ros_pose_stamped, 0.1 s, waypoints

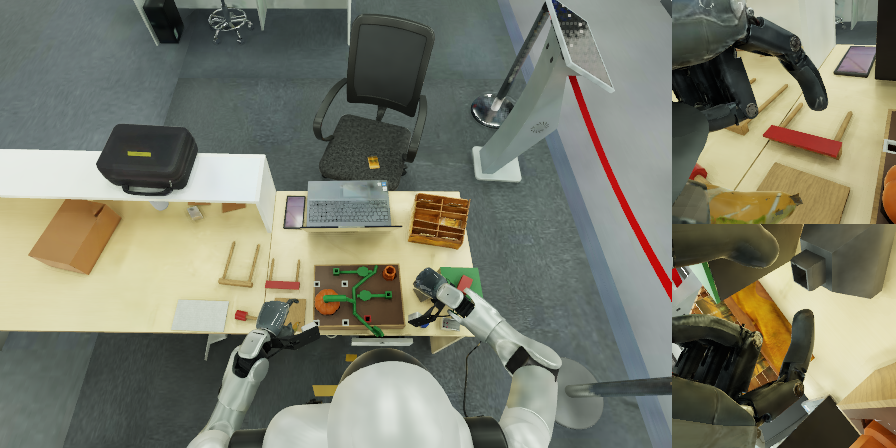R 438 -280 68, 27 -25 -93, 62 79 -3, 32, tips 27 107 127, 18 146 136, 2 107 74, -20 110 78, -39 109 74. L 342 173 180, 17 -35 -92, -98 -7 -16, 57, tips 55 -101 121, 63 -165 129, 28 -105 68, 7 -114 72, -12 -119 68. Camera 79 48 1291, 46 -1 -89, -4 -100 -1
right_pose: {position: {x: 0.4380, y: -0.2796, z: 0.0676}, orientation: {x: 0.318, y: 0.929, z: -0.076, w: 0.173}}
right_gripper: {position: 0.0325}
right_thumb: {thumb_x: 0.0268, thumb_y: 0.1074, thumb_z: 0.1267}
right_index: {index_x: 0.0181, index_y: 0.1461, index_z: 0.1360}
right_middle: {middle_x: 0.0020, middle_y: 0.1070, middle_z: 0.0741}
right_ring: {ring_x: -0.0195, ring_y: 0.1099, ring_z: 0.0777}
right_little: {little_x: -0.0394, little_y: 0.1085, little_z: 0.0741}
left_pose: {position: {x: 0.3421, y: 0.1729, z: 0.1796}, orientation: {x: 0.708, y: -0.677, z: 0.187, w: 0.067}}
left_gripper: {position: 0.0569}
left_thumb: {thumb_x: 0.0553, thumb_y: -0.1011, thumb_z: 0.1210}
left_index: {index_x: 0.0632, index_y: -0.1646, index_z: 0.1285}
left_middle: {middle_x: 0.0284, middle_y: -0.1051, middle_z: 0.0677}
left_ring: {ring_x: 0.0073, ring_y: -0.1143, ring_z: 0.0719}
left_little: {little_x: -0.0125, little_y: -0.1195, little_z: 0.0681}

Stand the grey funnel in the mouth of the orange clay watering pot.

right_pose: {position: {x: 0.4419, y: -0.2810, z: 0.0671}, orientation: {x: 0.414, y: 0.893, z: -0.072, w: 0.161}}
right_gripper: {position: 0.0370}
right_thumb: {thumb_x: 0.0270, thumb_y: 0.1082, thumb_z: 0.1262}
right_index: {index_x: 0.0181, index_y: 0.1457, index_z: 0.1359}
right_middle: {middle_x: 0.0020, middle_y: 0.1070, middle_z: 0.0740}
left_pose: {position: {x: 0.3414, y: 0.1732, z: 0.1794}, orientation: {x: 0.707, y: -0.679, z: 0.187, w: 0.070}}
left_gripper: {position: 0.0589}
left_thumb: {thumb_x: 0.0553, thumb_y: -0.1023, thumb_z: 0.1204}
left_index: {index_x: 0.0628, index_y: -0.1631, index_z: 0.1288}
